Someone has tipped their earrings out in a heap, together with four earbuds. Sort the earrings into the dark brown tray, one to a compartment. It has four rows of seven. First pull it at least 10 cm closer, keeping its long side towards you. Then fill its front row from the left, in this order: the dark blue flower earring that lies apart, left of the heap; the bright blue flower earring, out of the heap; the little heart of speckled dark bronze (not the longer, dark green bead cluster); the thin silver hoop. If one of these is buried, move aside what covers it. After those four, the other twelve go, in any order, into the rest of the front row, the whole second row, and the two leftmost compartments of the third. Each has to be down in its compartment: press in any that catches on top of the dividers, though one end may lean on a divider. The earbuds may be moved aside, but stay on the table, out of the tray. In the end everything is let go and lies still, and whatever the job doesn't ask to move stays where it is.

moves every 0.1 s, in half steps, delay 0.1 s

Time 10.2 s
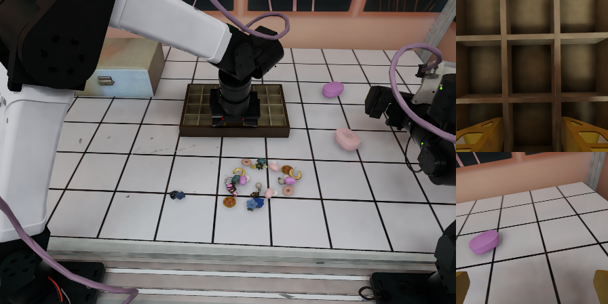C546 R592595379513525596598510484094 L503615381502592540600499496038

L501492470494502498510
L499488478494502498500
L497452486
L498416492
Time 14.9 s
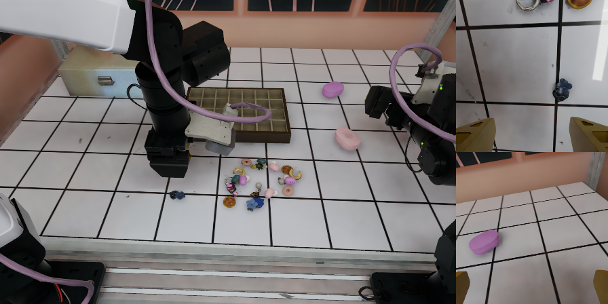C546 R592595379513525596598510484094 L477601340502600508489508401049

L480524453482530507500
L484524459484522507500
L486522463484516507500
L486522465484512507500
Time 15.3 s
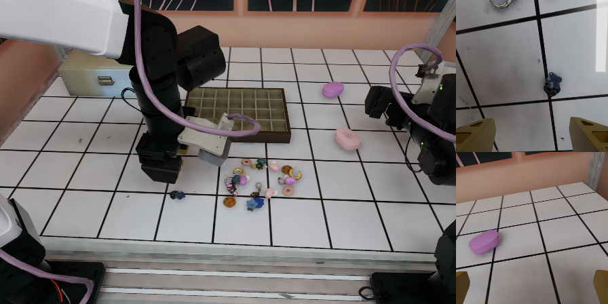C546 R592595379513525596598510484094 L476602338502600506478506403049

L486522467484510507500
L486522467484508507500
L487520471488506507500
L491514480490504504500
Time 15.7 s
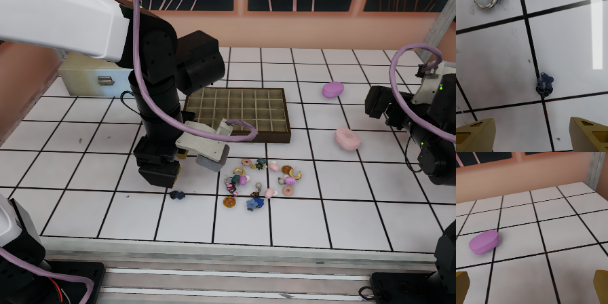C546 R592595379513525596598510484094 L475603336501600503475503403049

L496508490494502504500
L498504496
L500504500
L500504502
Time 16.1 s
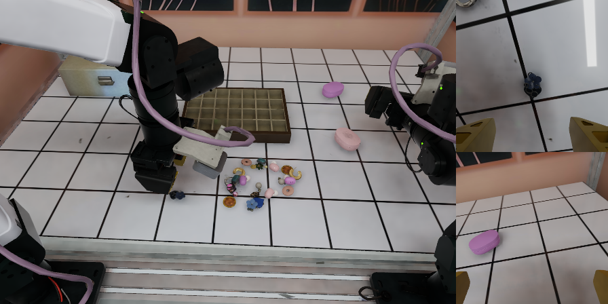C546 R592595379513525596598510484094 L475604334500600500474500404049

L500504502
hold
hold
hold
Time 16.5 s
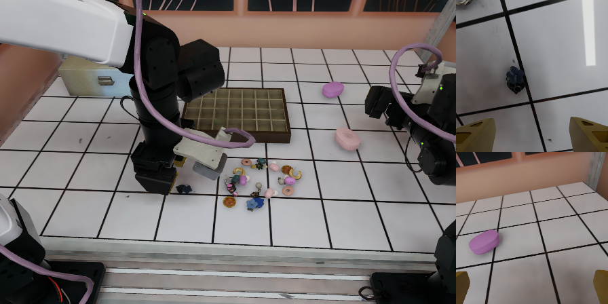C546 R592595379513525596598510484094 L474605333499600499474499404049

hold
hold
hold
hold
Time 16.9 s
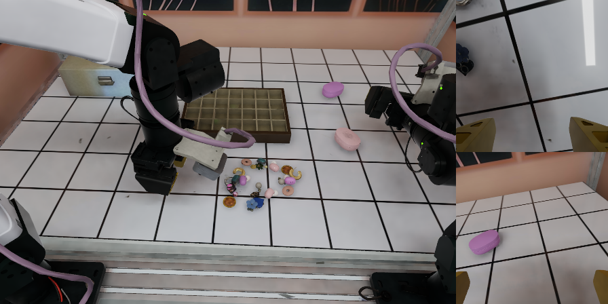C546 R592595379513525596598510484094 L474605333499600499474499404049

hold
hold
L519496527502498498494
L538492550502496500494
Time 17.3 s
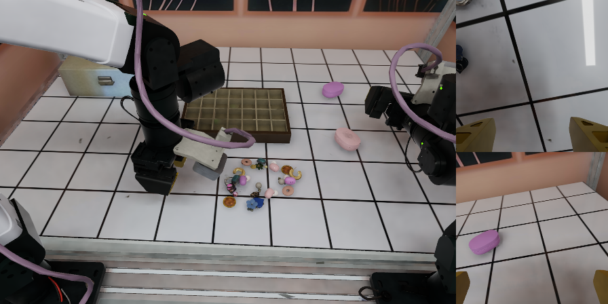C546 R592595379513525596598510484094 L474605334498600499474498404048

L549490568502494498490
L537488554504496498493
L524496545
L520500537502496500500
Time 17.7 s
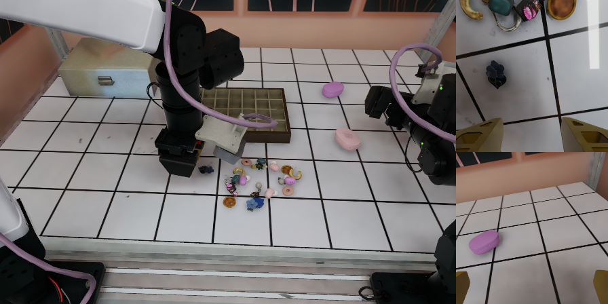C546 R592595379513525596598510484094 L482604341499600499475499403038

L522504541
L518504537
L514502533
L511500529502496500500
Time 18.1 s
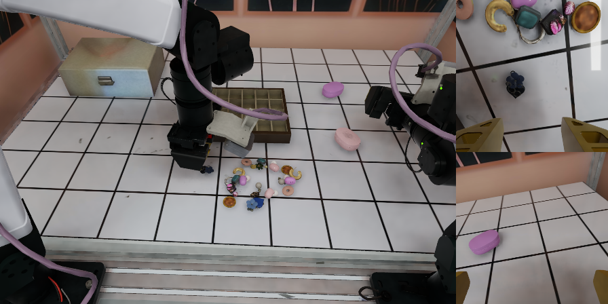C546 R592595379513525596598510484094 L486605346499600499476499403038

L509500528
L503498522
L499504516
L495508512
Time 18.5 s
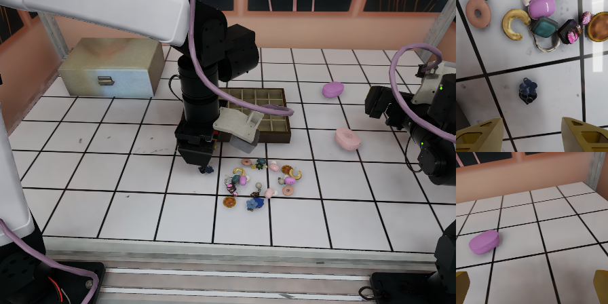C546 R592595379513525596598510484094 L488606348499600499476499403038

L497514512
L497512512
L497510512
L497508512
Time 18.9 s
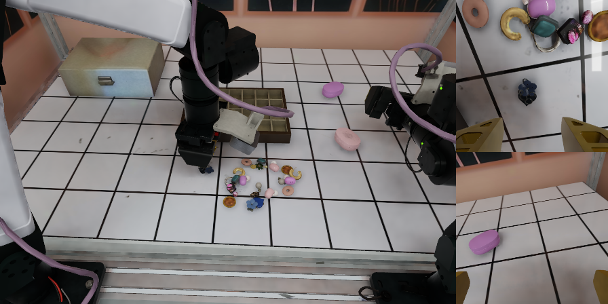C546 R592595379513525596598510484094 L488606348498600499476498403038

L497508512
L497508512
L498506508
L500506504
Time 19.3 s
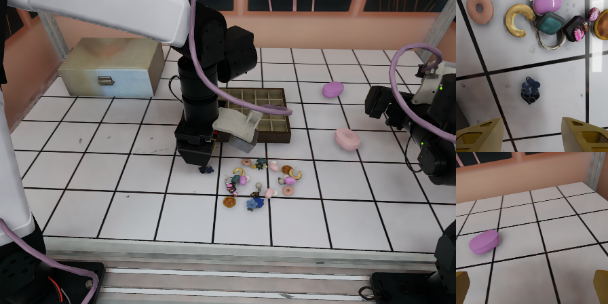C546 R592595379513525596598510484094 L488607349499600499477499403038

L500504502
hold
hold
hold
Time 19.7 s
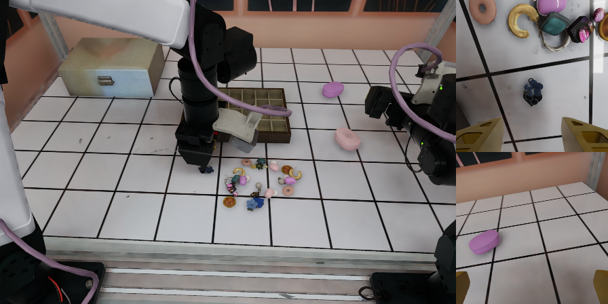C546 R592595379513525596598510484094 L488607350499600500478499403038

hold
L498520498500494500495
L496536498500488500495
L496546498500484500495
L502540504500486498500
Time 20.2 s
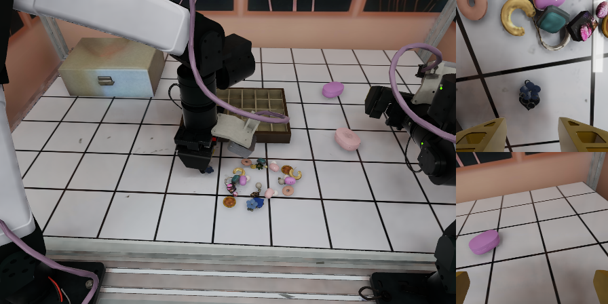C546 R592595379513525596598510484094 L487611349498600499479499402033

L508530510502490496500
L508520510504492496500
L508510508502494496500
L506504504502494498500
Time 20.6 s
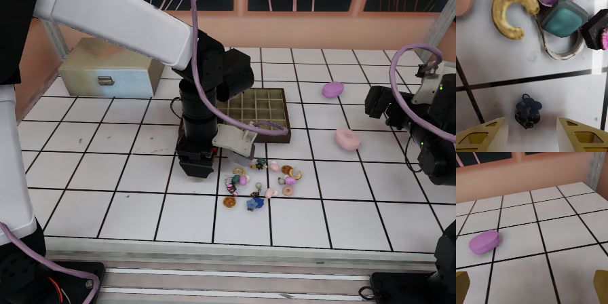C546 R592595379513525596598510484094 L487616349498600499481499402031

L504500504502494498500
L504498504500494498500
L502504502
L502510502
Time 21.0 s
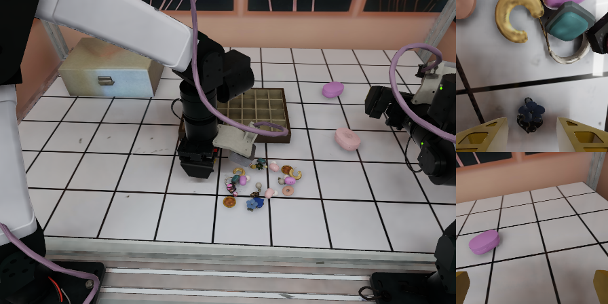C546 R592595379513525596598510484094 L487617349499600499481499402031

L502516502
L500516500
L500514500
L502512502
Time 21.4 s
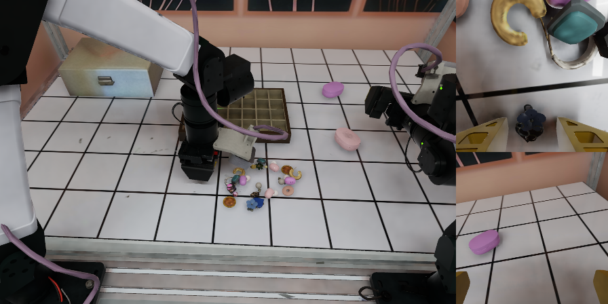C546 R592595379513525596598510484094 L487619349498600499482499402031

L502510500
L500510500
L500510500
L500510500
L500510500
L500510500
L500510500
L500510500
L500510500
L500510500
L500510500
L500510500
L500510500
L502506498500496500495
L502504498500496500495
L502504498500496500495
L504502500500498498495
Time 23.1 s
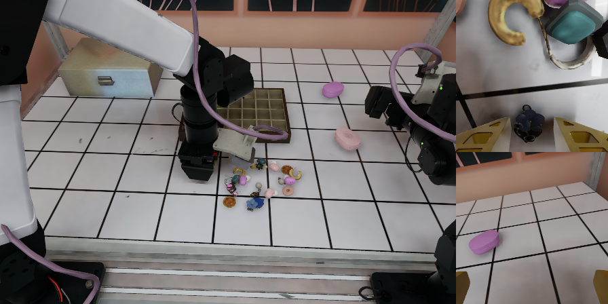C546 R592595379513525596598510484094 L487619349498600499482498402026

L504504500500498498495
L502504500500498500495
L502504500500498500495
L502502500500498500495
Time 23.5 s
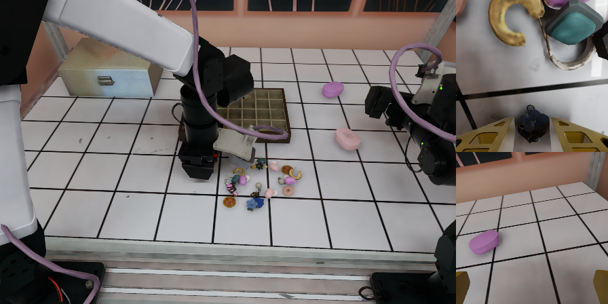C546 R592595379513525596598510484094 L487619349498600499483498402021

L502504500500498500495
L502504500500498500495
L502484500500498500509
L502466500
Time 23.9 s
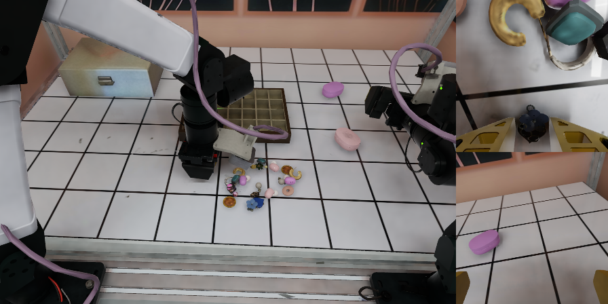C546 R592595379513525596598510484094 L487619349498600499483498401020

L502428502
L502390502
L502398500
L494420492
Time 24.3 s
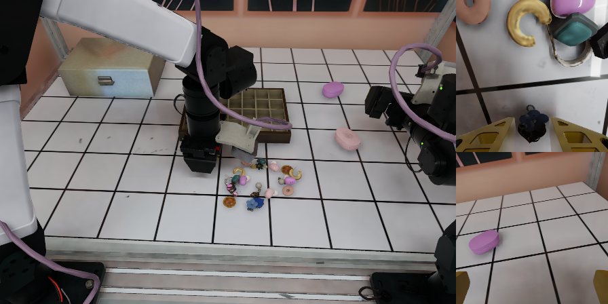C546 R592595379513525596598510484094 L489614350499600499483499401020

L487448487
L487462487
L492462490
L494462492
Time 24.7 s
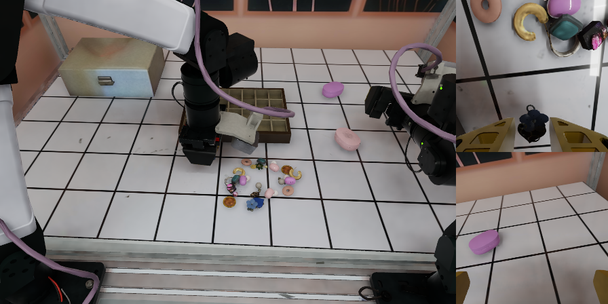C546 R592595379513525596598510484094 L488610350498600499483498401020

L498464496
L500472498
L500486500
hold
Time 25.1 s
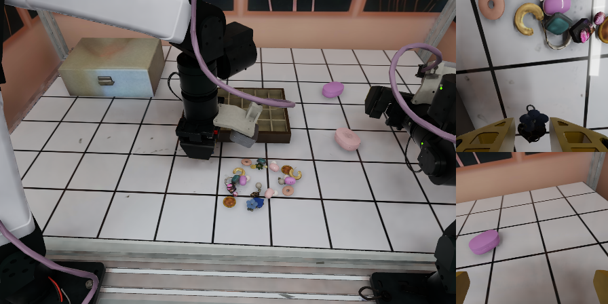C546 R592595379513525596598510484094 L488605349499600499484499401020

L498504498
L500504500
L502504500
L502504500
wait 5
L495502516504486494500
L489502529507472488500
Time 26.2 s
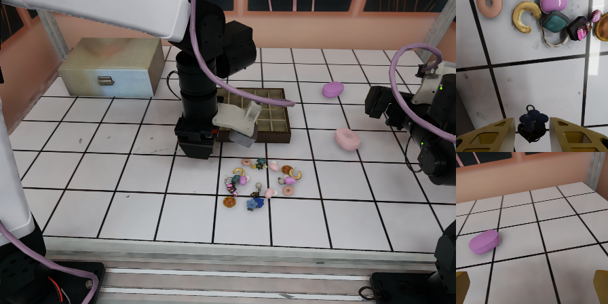C546 R592595379513525596598510484094 L487605349499600499484499401020

L488500541509460484500
L488498545511454479500
L496492546513454475500
L500492546513454473500
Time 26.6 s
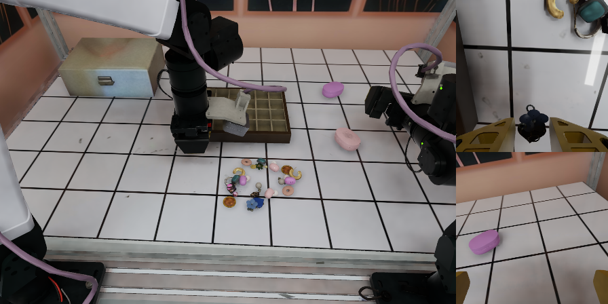C546 R592595379513525596598510484094 L484605354502600502503502400020

L502492546513454473500
L504494546513454471500
L504494546513454471500
L502492548513452469500
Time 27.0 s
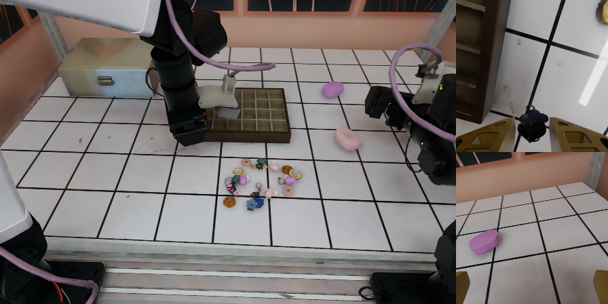C546 R592595379513525596598510484094 L481605360508599509526506404020

L504490550515452469500
L505488552517452469500
L505488552517454471500
L505486554517454469500
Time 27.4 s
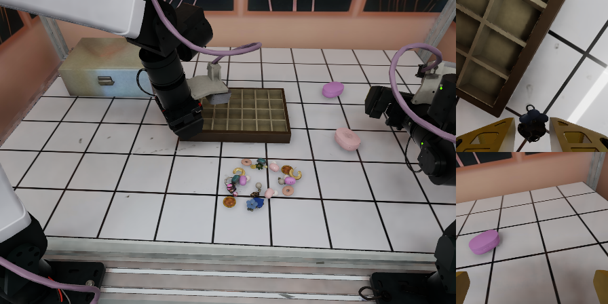C546 R592595379513525596598510484094 L479605365514598516549507413020

L503486556519452469500
L501488558519452471500
L503488558519452471500
L503490560521454471500
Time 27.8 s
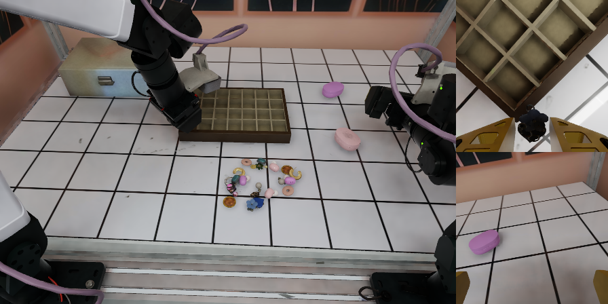C546 R592595379513525596598510484094 L477605372519595525570505429020

L502490548519464477500
L506498538517468479500
L510500532519472481500
L509504530519472483500
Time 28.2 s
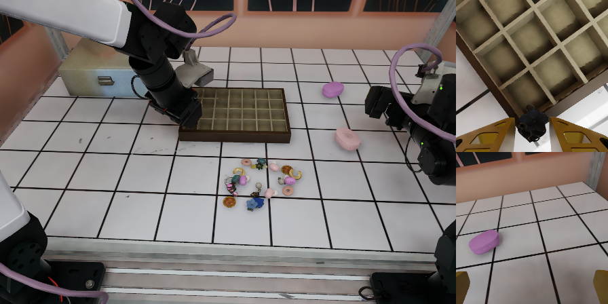C546 R592595379513525596598510484094 L477607375521593530580501440020

L509500528517476485500
L511494529517484487500
L511496527517490489500
L509504522516494491500
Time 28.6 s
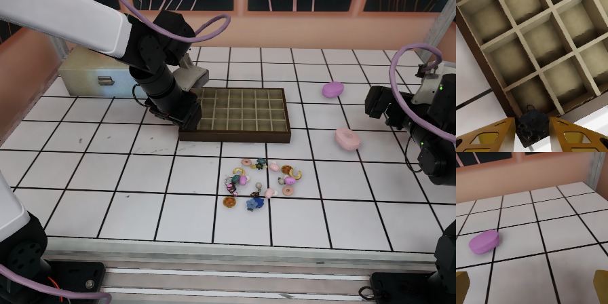C546 R592595379513525596598510484094 L477609376521591535586499449020

L509502520514496493500
L509498520512498493500
L511494521512500495500
L509494520512500495500
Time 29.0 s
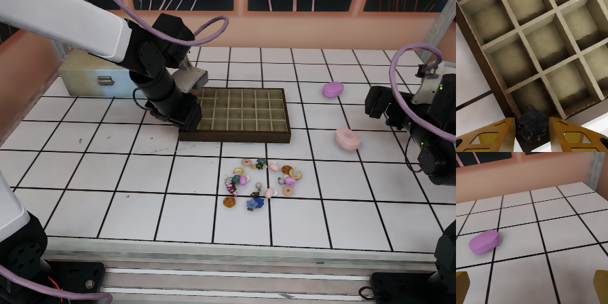C546 R592595379513525596598510484094 L477610376522591536587499451020

L509496518512500495500
L509496518512500495500
L507496516510500496500
L507496512508500498500
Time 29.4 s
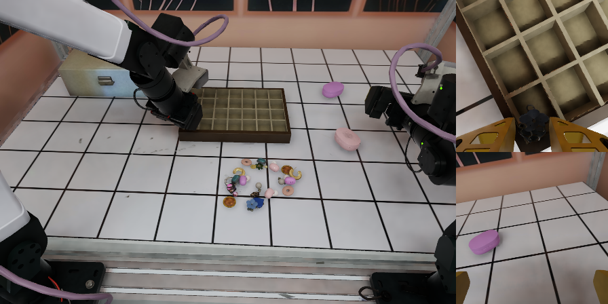C546 R592595379513525596598510484094 L477610377523589539587499451020

L504496508
L502500504
hold
hold
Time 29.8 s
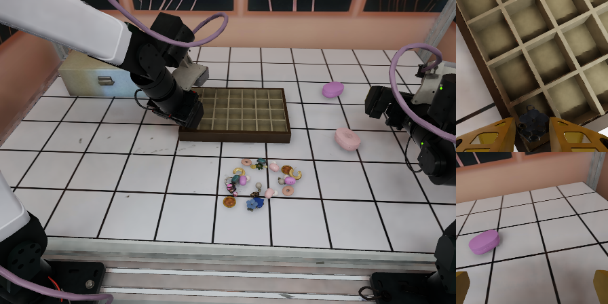C546 R592595379513525596598510484094 L478609379523588541587500451020

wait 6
L502506496
L502512496496500500500
L502512496496500500514
L502508500498500500508
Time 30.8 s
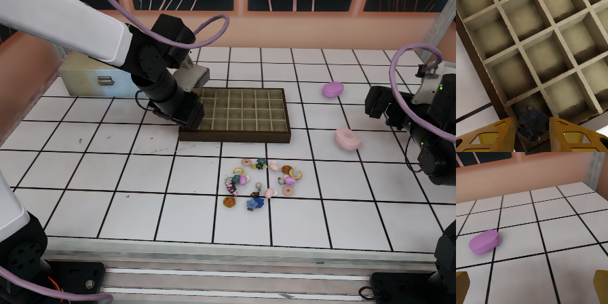C546 R592595379513525596598510484094 L478610378523588541587500451023

L502508500
L502508500
L500478500
L500448500
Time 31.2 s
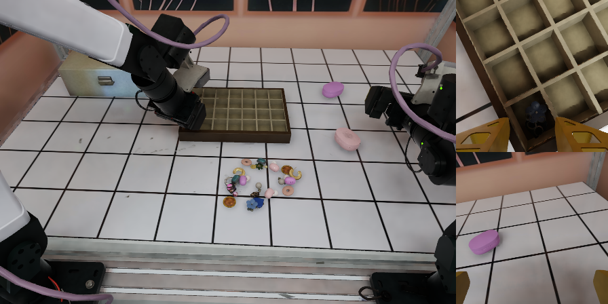C546 R592595379513525596598510484094 L478610378523588541587500451029

L517442475492506504513
L534438452488512509513
L537446440486514509508
L532464426483512513500
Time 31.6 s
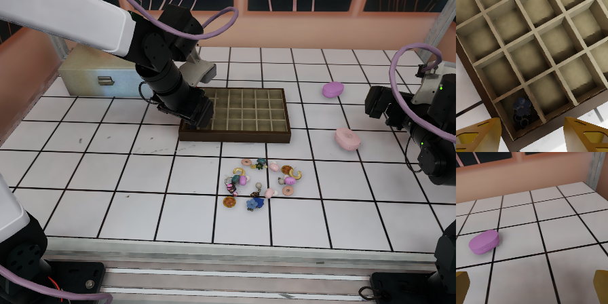C546 R592595379513525596598510484094 L482605375523590537584500446041

L526476423481510515500
L528480421481510515500
L532480418483510515500
L532482420481510517500
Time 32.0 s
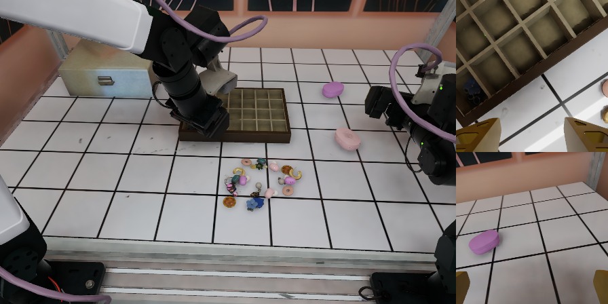C546 R592595379513525596598510484094 L490604363521594528579501438041

L530484422481508517500
L528488423479508519500
L526498419477508521500
L522504417477510523500
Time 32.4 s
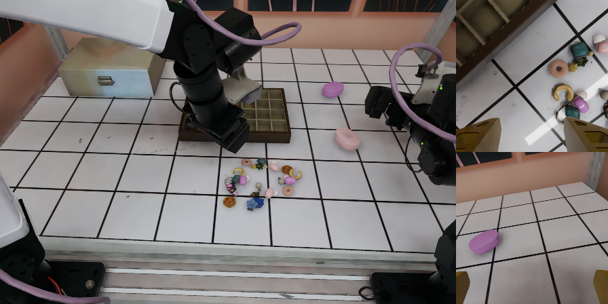C546 R592595379513525596598510484094 L498601351519596521573500432041

L524502415477510523500
L522500417477510523500
L522498421477508523500
L507500442481504519500
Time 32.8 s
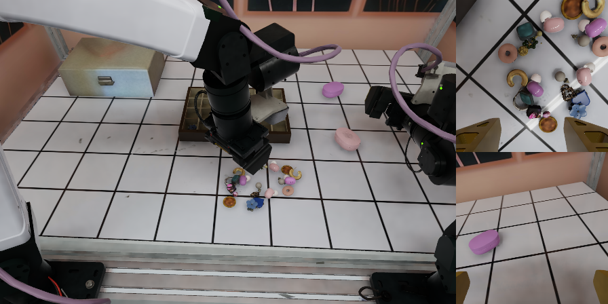C546 R592595379513525596598510484094 L506601339514598513566500425041

L499506448481502519500
L494512452481502519500
L500514454481504517500
L502512454481506515500
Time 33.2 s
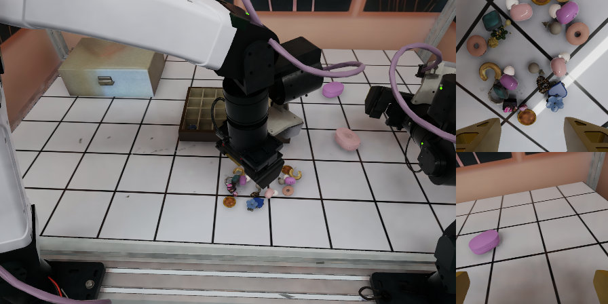C546 R592595379513525596598510484094 L509603333508599508563501423041

L498508460481504515500
L496504466483502513500
L494504468485502513500
L491508472487500513500
